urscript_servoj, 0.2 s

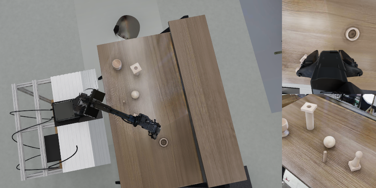R joints -32 18 2 3 70 -41, 302 -189 92, 2 -1 -100, 10 -99 1, 50. Camera 249 -237 1323, 3 18 -98, 98 -22 -1
servoj([-0.5532, 0.3104, 0.0288, 0.0518, 1.2141, -0.7108])
rq_move(4)

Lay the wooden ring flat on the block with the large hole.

servoj([-0.5941, 0.4537, -0.1367, 0.0553, 1.2572, -0.7339])
rq_move(1)
